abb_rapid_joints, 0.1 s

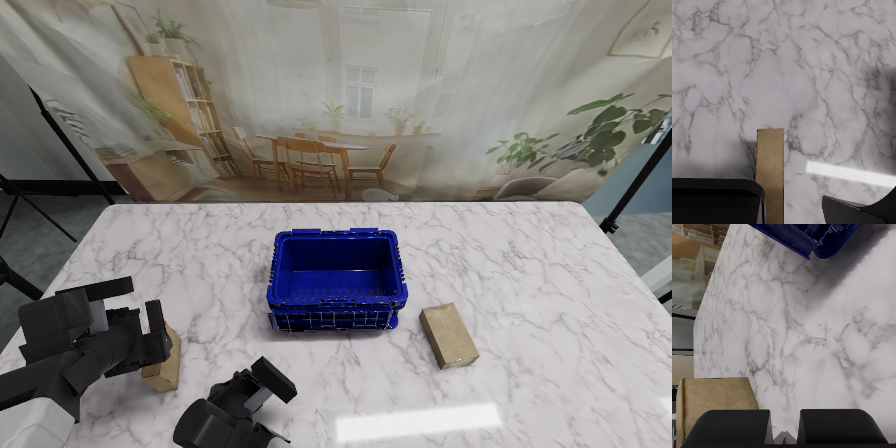R joints 66 115 66 10 33 92, 262 233 49, 76 37 -53, -28 -56 -78, 0. L joints 24 74 60 -36 7 6, 302 339 146, 63 15 -76, 26 -97 3, 74. Camera 102 -10 715, 68 1 -74, 2 -100 0
T_ROB_R: MoveAbsJ [66.0,115.3,65.9,9.6,33.3,91.9], vmax, fine, tool0;
T_ROB_R: g_MoveTo 0.0;
T_ROB_L: MoveAbsJ [24.2,74.3,59.8,-35.5,7.3,5.9], vmax, fine, tool0;
T_ROB_L: g_MoveTo 74.0;

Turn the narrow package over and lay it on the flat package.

T_ROB_R: MoveAbsJ [66.2,112.0,63.5,10.9,34.6,92.8], vmax, fine, tool0;
T_ROB_L: MoveAbsJ [23.9,74.8,58.2,-33.9,6.2,7.2], vmax, fine, tool0;
T_ROB_L: g_MoveTo 73.8;
